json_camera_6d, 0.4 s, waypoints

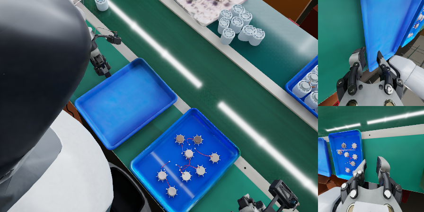R 268 281 761, 22 -16 96, 65 76 -3, 29. L -211 -131 1034, 38 72 57, 50 36 -79, 29. Camera 967, 0 -37 -93
{"right": {"position": [0.268, 0.281, 0.761], "rotation": [0.722, -0.635, -0.274, 0.655, 0.756, -0.027], "gripper": 0.029}, "left": {"position": [-0.211, -0.131, 1.034], "rotation": [0.779, -0.586, 0.222, 0.497, 0.364, -0.788], "gripper": 0.029}}

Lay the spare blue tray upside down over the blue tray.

{"right": {"position": [0.264, 0.281, 0.763], "rotation": [0.723, -0.638, -0.265, 0.657, 0.753, -0.019], "gripper": 0.030}, "left": {"position": [-0.211, -0.129, 1.035], "rotation": [0.782, -0.583, 0.221, 0.494, 0.364, -0.790], "gripper": 0.030}}
